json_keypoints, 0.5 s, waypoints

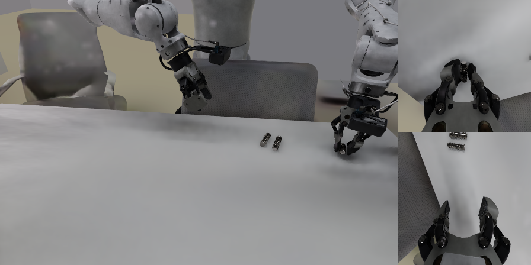R 370 -30 105, 16 54 -83, 96 -28 0, 72. L 436 348 22, 29 -14 -95, -42 -91 0, 15. Camera 992 -5 417, -83 -5 -55, -8 100 2
{"right": {"points": [351.1, -94.7, 204.2, 326.5, -17.4, 104.7, 414.4, -43.2, 105.0]}, "left": {"points": [401.3, 365.0, 135.5, 428.9, 332.2, 22.0, 443.8, 364.2, 21.9]}}

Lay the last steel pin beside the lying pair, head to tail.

{"right": {"points": [351.1, -94.6, 204.2, 326.2, -17.2, 104.6, 414.9, -43.3, 105.1]}, "left": {"points": [398.2, 364.5, 143.0, 425.7, 334.9, 29.0, 437.8, 361.0, 28.8]}}
